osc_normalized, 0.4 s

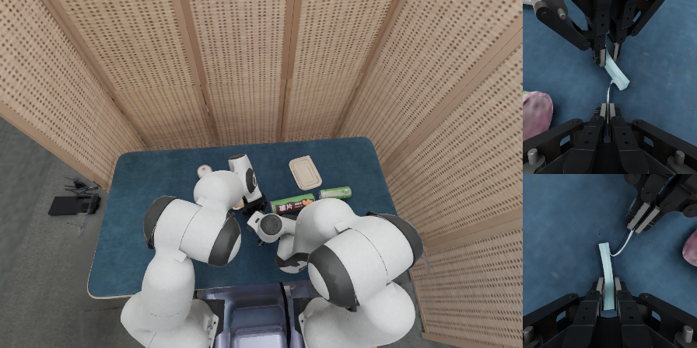R 322 -44 24, 13 1 -99, 77 -63 10, 10. L 401 -2 26, -52 -25 -82, -42 91 0, 2. Camera 61 -6 1108, 47 -1 -88, -2 -100 0

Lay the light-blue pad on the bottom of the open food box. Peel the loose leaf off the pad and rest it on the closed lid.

[0.002, -0.006, 0.002, 0.000, 0.000, 0.000, 0.99, 0.134, -0.021, 0.081, 0.000, -0.003, -0.004, 1.00]
